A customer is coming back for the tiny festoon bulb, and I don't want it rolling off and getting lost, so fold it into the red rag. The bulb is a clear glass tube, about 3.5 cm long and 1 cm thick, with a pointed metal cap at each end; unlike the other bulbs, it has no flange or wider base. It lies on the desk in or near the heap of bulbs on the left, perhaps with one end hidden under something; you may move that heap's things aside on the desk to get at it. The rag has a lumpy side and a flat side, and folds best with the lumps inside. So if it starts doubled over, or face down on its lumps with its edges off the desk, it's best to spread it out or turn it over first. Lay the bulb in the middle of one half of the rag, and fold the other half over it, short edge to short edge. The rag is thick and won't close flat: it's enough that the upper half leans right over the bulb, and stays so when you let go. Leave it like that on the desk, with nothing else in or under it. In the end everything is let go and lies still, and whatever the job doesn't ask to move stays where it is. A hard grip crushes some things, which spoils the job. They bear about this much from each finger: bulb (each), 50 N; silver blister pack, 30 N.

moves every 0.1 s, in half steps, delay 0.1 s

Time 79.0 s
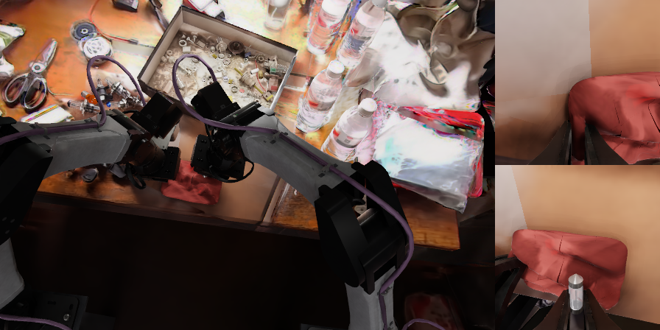C566 R503703327474597505596526487009 L483714329523597510596479485009

R506542494 L492510495
R507548491496500496500 L492510495
R507550489494500494500 L492510495
R509548489494500494500 L492510495
R507546489494500494500 L494510494
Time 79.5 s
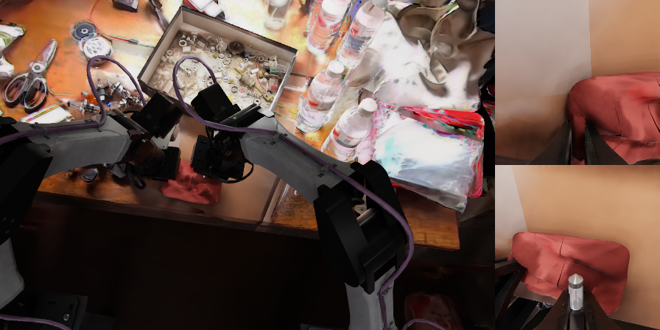C566 R503704327474596506595527487009 L483714329523597510596479485009

R509546489494500494500 L494510494
R509546489494500494500 L492510495
R511546489492500495500 L492510495
R509544487492500495500 L492510495
R509540487494500494500 L492510495
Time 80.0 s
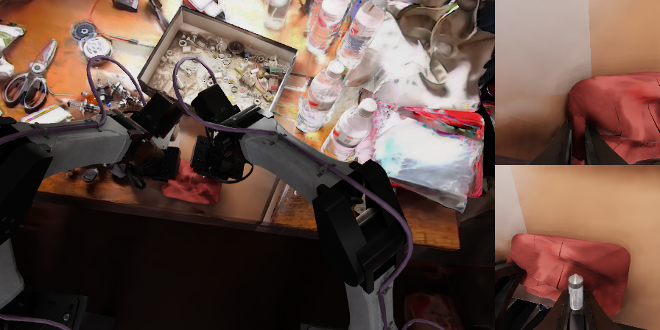C566 R503706327474596506595527487009 L483714329523597510596479485009

R505526492 L492510495
R502508498 L492510495
L492510495
R498498502 L492510495
L492510495
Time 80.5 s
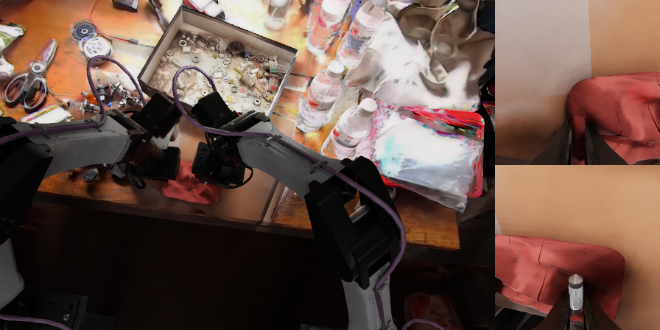C566 R504710326476597503596524486009 L483714329523597510596479485009

L492510495
L492510495
L492510495
L492510495
L491510493
L493510492
R500498502500500500506 L492510495
R500498502500500500506 L492510495
R500498500500500500505 L492510495
L492510495
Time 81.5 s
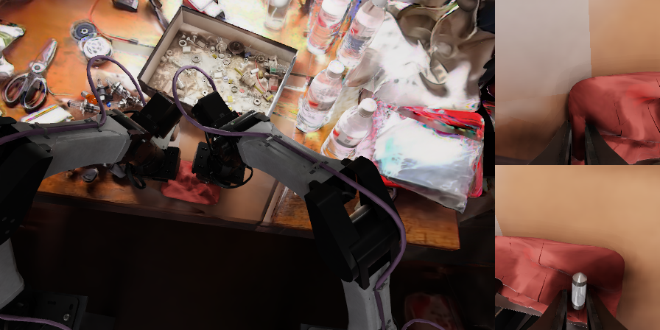C566 R504710326476597504596524486015 L483714329523597510596479485009

L492510495
L492510495
L492510495
L492510495
L492510495
L492510495
L492510495
L492510495
L492510495
L492510495
L492510495
L492510495
L492510495
L491510493
L492510495
L492510495
L492510495
R498488502 L491510493
R500480502 L491510493
R500468502 L492510495
R500460500 L492510495
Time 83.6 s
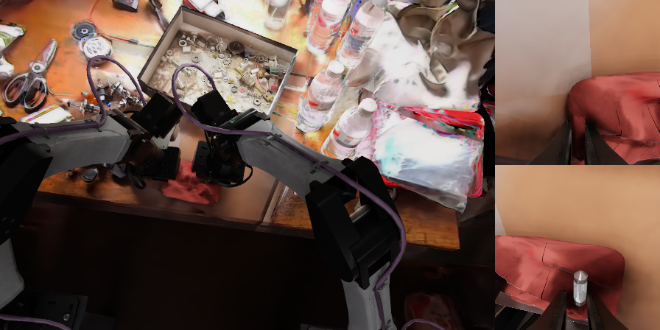C566 R504709327476597504596524486015 L483714329523597510596479485009

R500444498 L492510495
R502430498 L492510495
R502438498 L492510495
R502452498 L492510495
R504470496 L492510495
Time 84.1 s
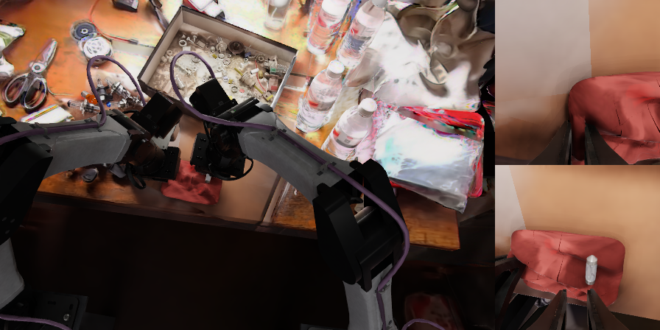C566 R504701327476597504596524486015 L483714329523597510596479485009

R504482494 L492510495
R502482496 L492510495
R500482500 L492510495
R500486500 L492510495
R500496500 L492510495
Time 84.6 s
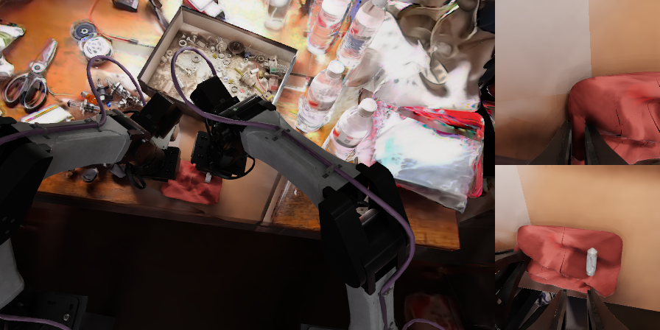C566 R504699327476597504596524486015 L483714329523597510596479485009

L492510495
R502506498 L493510492
R502506498 L493510492
R502506498 L492510495
R502506498 L492510495
R502506498 L492510495
R502506498 L492510495
R502506498 L492510495
R502506498 L492510495
R500504498 L492510495
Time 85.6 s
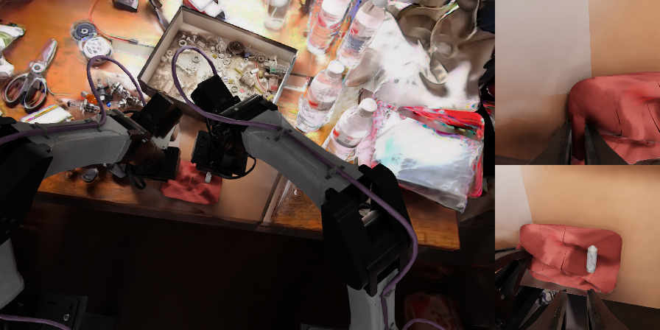C566 R504699327476597504596524486015 L483714329523597510596479485009

L492510495
L492510495
L492510495
R516500497505506514495 L492510495
R530498492512514525495 L492510495
R538488491519520537495 L492510495
R529466510529524546495 L492510495
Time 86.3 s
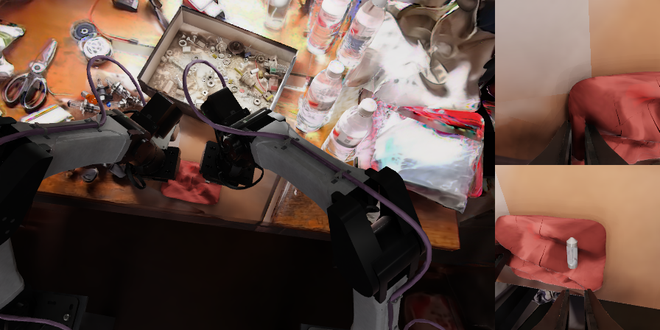C566 R512703320473596503595527481009 L483714329523597510596479485009

R512456527536524554495 L492510495
R508458528536522554495 L492510495
R506468528536522554500 L492510495
R504474528536522554500 L492510495
R492490531534520552500 L492510495
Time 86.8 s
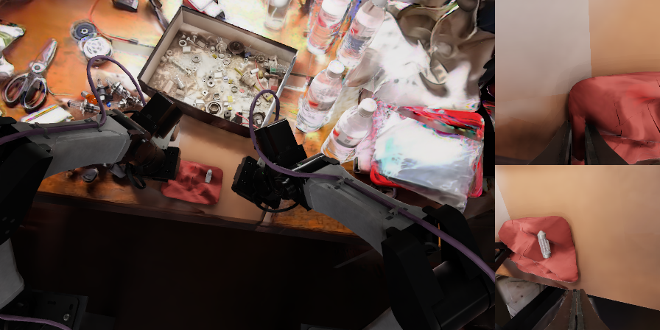C566 R520702318454587521582550473000 L483714329523597510596479485009

R480500537533518548507 L492510495
R471502542529510538500 L492510495
R467504542524506528500 L492510495
R471510540519502519500 L492510495
R476516530515502513500 L492510495
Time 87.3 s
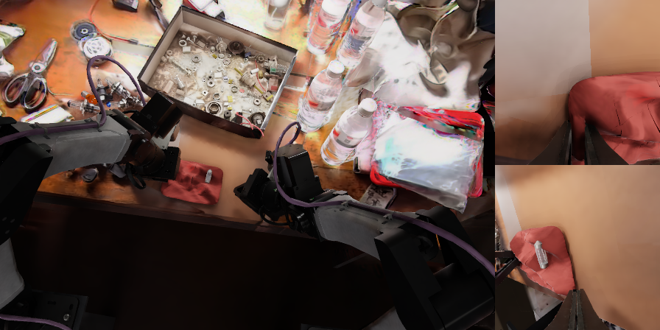C566 R520708320442573535569568473000 L483714329523597510596479485009

R479512521511500509500 L491510493
R481512517509500507500 L494510494
R483510517507500508500 L491510493
R485508513506500506500 L492510495
R483510509504500506500 L492510495
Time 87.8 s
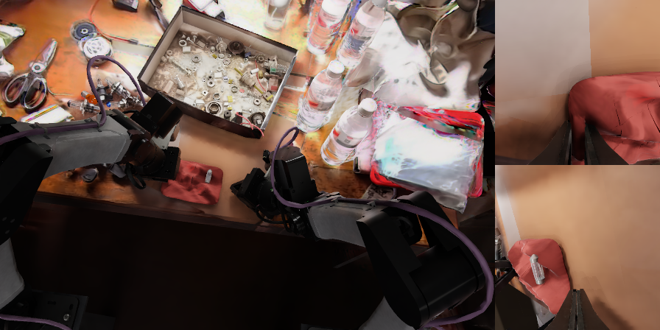C566 R519711322441571537567569473000 L483714329523597510596479485009

R481510509506500506500 L492510495
R482510507504498504500 L492510495
R484512507 L492510495
R485512509 L492510495
R485510509504500504500 L492510495
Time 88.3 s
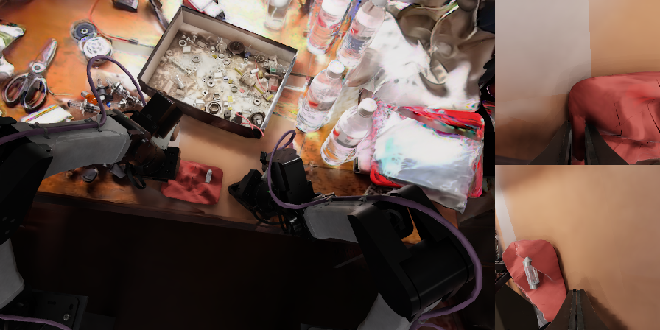C566 R517714322440571537566570474000 L483714329523597510596479485009

R485506511506500504500 L492510495
R487504509504500504500 L492510495
R491504509 L492510495
R490504507 L492510495
R490504507 L492510495
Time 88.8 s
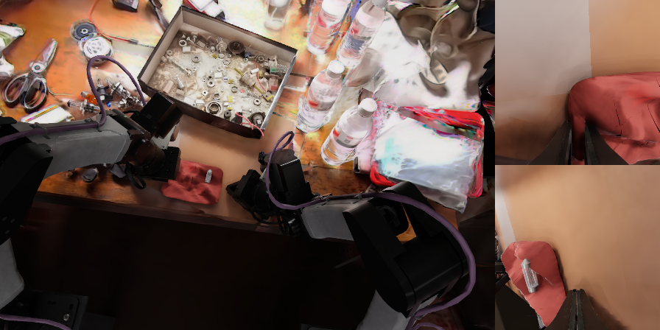C566 R517714322439570538566571474000 L483714329523597510596479485009

R492504507 L492510495
R492504505 L492510495
R496504502 L492510495
R498504500 L492510495
R500504500 L492510495
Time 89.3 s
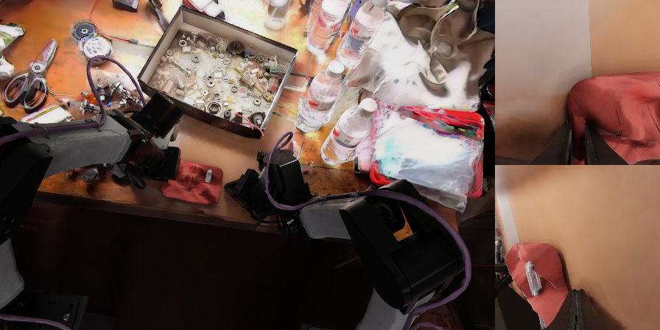C566 R515714323438568539565572476000 L483714329523597510596479485009

L492510495
L492510495
R502502498 L493510492
R502502498 L493510492
R502502498 L492510495
R502502498 L490510495
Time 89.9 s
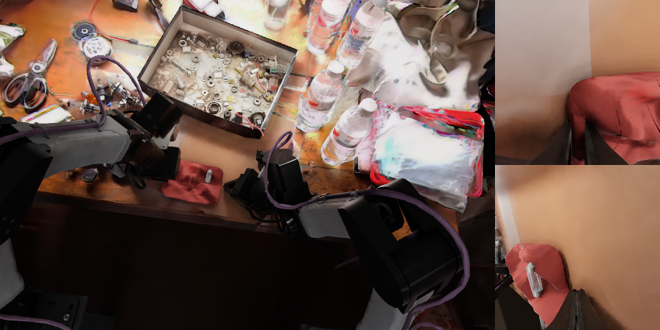C566 R515714324438568539565572476000 L483714329523597510596479485009

R502502496 L492510495
R502502496 L492510495
R502502496 L492510495
R502502496 L492510495
R502502498 L492510495
R502502496 L492510495
R502502496 L492510495
R502502498 L492510495
R502502498 L492510495
R502502498 L494484494500498506500
R502502498 L495458492505498508500
R502502498 L504436494507498508500
R502502498 L512416493507496510500
R502502498 L532404498509496507500
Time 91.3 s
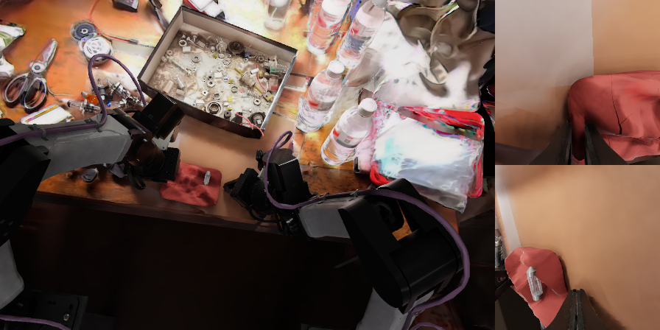C566 R515714324438568539565572476000 L482712327519598508597482484009

L546400503510496505500
L556414498511494507500
L558428492509494509500
L561448490507492510500
L561470490503492510500
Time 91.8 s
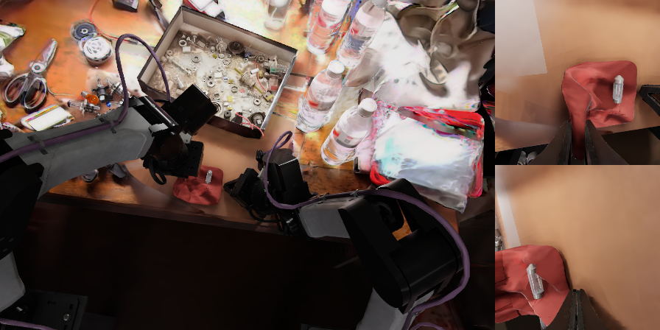C566 R515714324438568539565572476000 L496697327515598513597487481009

L557492490501490508500
L551498490502490506500
L542496495504490504500
L534498498504492502500
L528498502504492500500
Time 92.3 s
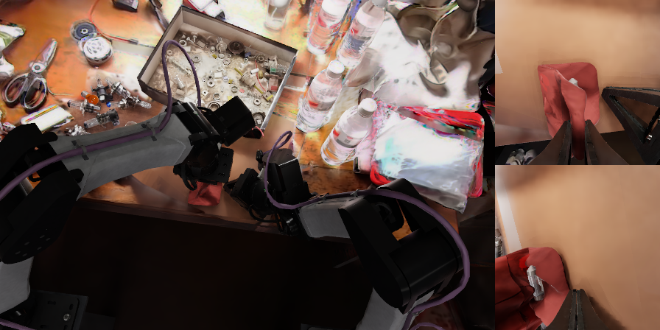C566 R515714324438568539565572476000 L506700324511599512598491482009

L526498504504494500500
L524496504506494498500
L520492505506494498500
L516494505506494498500
L516496505506496498500
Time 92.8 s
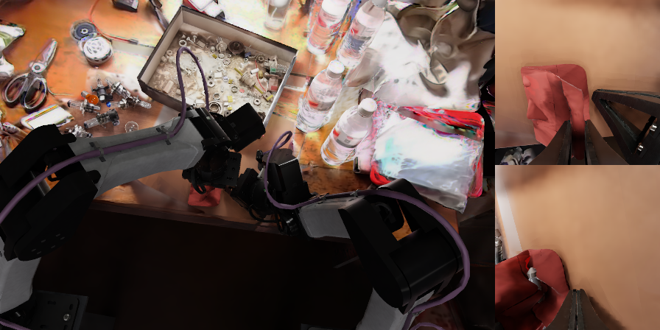C566 R515714324438568539565572476000 L509702323510599511598492483009

L519500507506496498500
L518504505506496500500
L519504507504496498500
L514502505
L512500505
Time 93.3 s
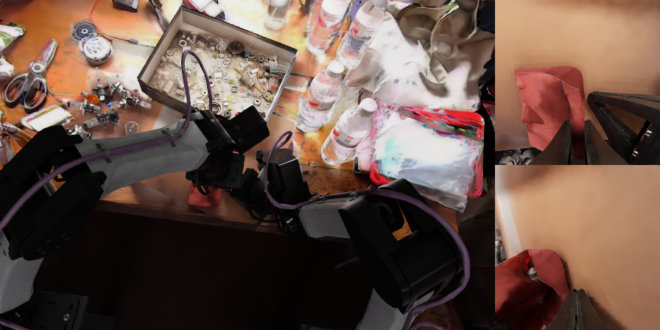C566 R515714324438568539565572476000 L510703323510599512598492484009

L510500505
L510500505
L510500505
L508500503
L506500504
L506498502
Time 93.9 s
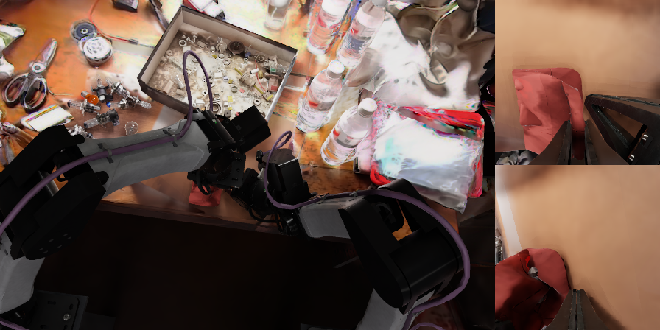C566 R515714324438568539565572476000 L511703324510599513598492485009

L504498502
hold
hold
hold
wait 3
L500498500500500500514
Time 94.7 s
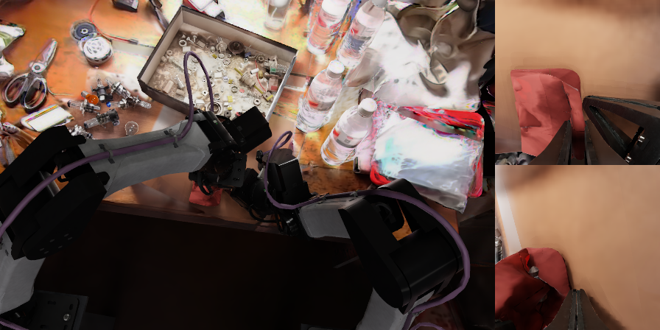C566 R515714324438568539565572476000 L512703324511599513599491485009

L500498500500500500509
hold
L498494498
L498492500
L498492500
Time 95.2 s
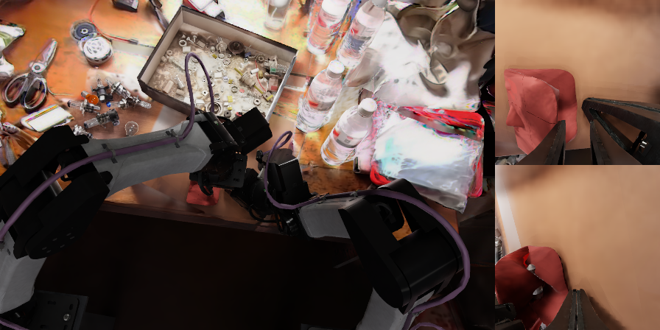C566 R515714324438568539565572476000 L512704324510599513599492485018

L498492500
R512496493 L498474500
R521492491 L500456500
R531480484500500500521 L494428500
R533466484502500502521 L488410501
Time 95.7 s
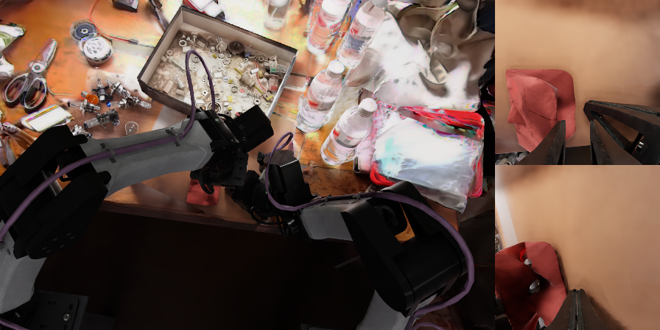C566 R517713321439569538565571475008 L513701325510599513599492485018

R525470490502500502513 L486422497
R524460492 L480410497
R520438499508498505500 L476406496
R516430503511498507500 L478424498
R507434508513496509500 L482446497
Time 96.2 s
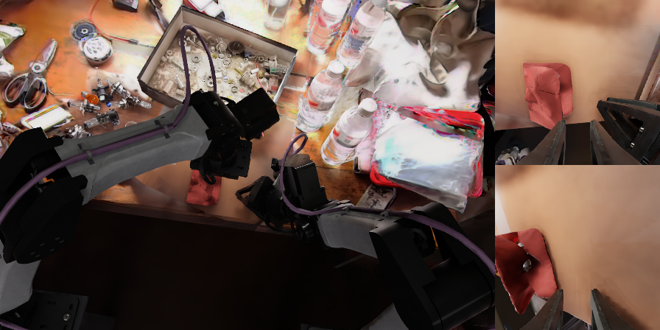C566 R525708317442573537568568471020 L513687325512598514598491485018

R499450508511496509500 L480472495
R497462508509496509500 L482486497
R497458510509496509500 L486486501
R497454514511496511500 L490486503
R495452514513496511500 L494488500
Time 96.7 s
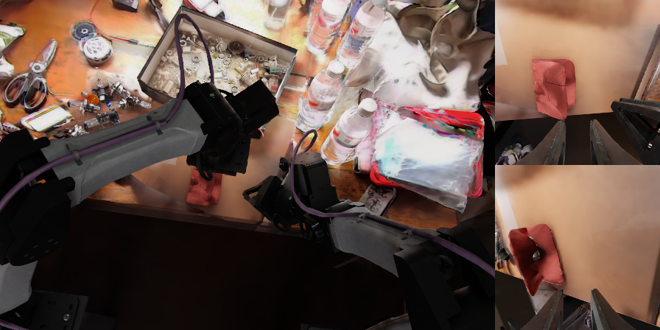C566 R527705315443574535568567470020 L511684324510599513599492485018

R491454519515496511500 L498494498
R487460519515496511500
R485464521515496513500 L500508498
R486466523515496513500 L500508498
R486464523515496513500 L500508498
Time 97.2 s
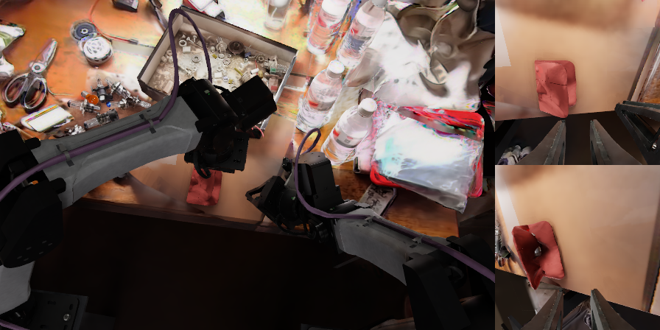C566 R528704314443574535569566470020 L510682324511598514598491485018

R486464523515496513500 L500506498
R486466523515498511500 L502504498
R488470523515498509500 L502504498
R491478519510498505500 L502504498
R495486512506500504500 L502504498
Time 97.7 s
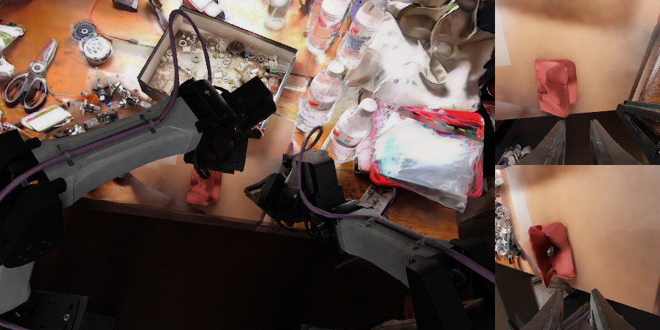C566 R526700316439570537566571474020 L510683324511598514598491485018

R497492508
R497494508
R498496506
R498498504
hold
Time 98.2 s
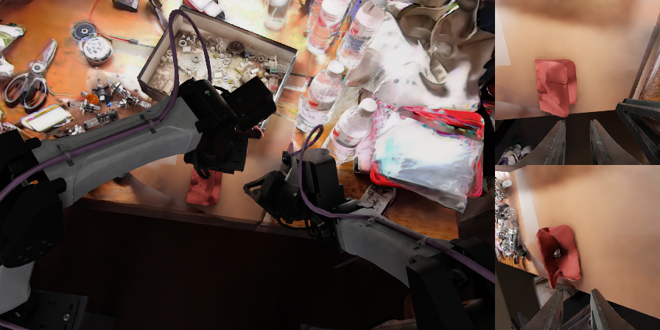C566 R526699317438569538565572476020 L510683324511598514598491485018

hold
hold
hold
hold
hold
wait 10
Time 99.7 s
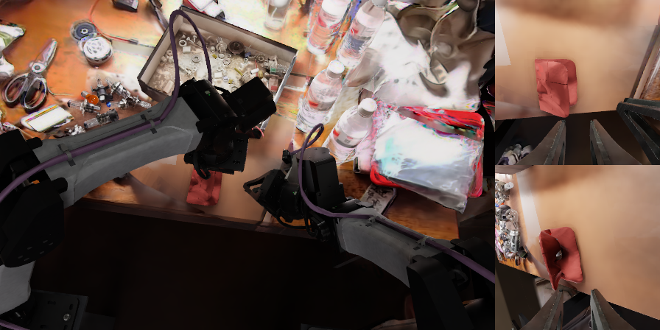C566 R526699318439569539565572476020 L510683324511598514598491485018

hold
hold
hold
hold
hold
